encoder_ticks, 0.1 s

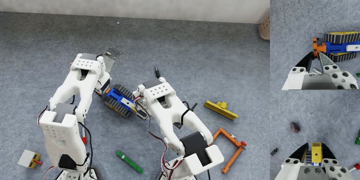R joints -26 0 25 65 123, 160 -35 40, -1 -1 -100, -82 57 0, 21. L joints 4 23 -2 69 -112, 222 82 31, 0 0 -100, -52 -85 0, 7. Camera -2 0 553, 41 -1 -91, 3 -100 3
1753,2052,2329,2788,3452,21,2097,2311,2027,2832,777,7

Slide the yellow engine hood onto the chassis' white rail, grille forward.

1742,2081,2293,2799,3441,0,2097,2311,2027,2832,777,0
